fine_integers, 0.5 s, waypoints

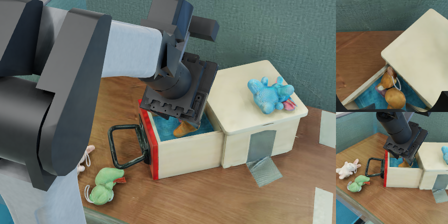R 366 -1 79, 61 -8 -79, -6 -100 6, 52. Camera -181 -201 652, 67 27 -69, 38 -93 0
36601,-114,7921,29020,-607,9933,5237

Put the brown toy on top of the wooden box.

37512,-659,7108,28701,-443,10091,4187
